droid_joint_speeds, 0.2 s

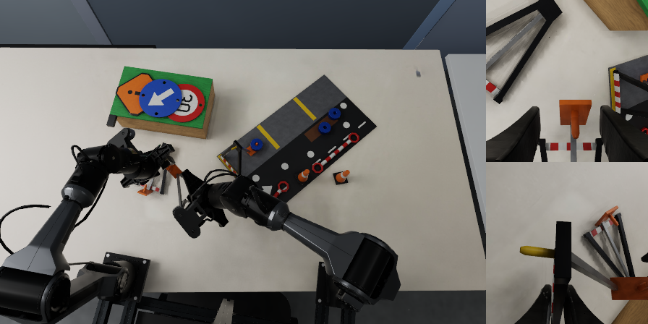R joints 63 102 -75 13 39 -84, 192 107 141, 5 48 -88, 69 62 38, 8. L joints -1 83 -51 -23 47 -27, 284 197 143, 29 -32 -90, 48 -76 43, 49. Camera 43 -14 970, 30 0 -95, 4 -100 1

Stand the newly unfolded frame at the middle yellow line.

[0.01, -0.01, 0.05, -0.01, -0.06, 0.00, 1.00, -0.02, 0.00, -0.01, 0.01, 0.00, -0.01, 0.48]
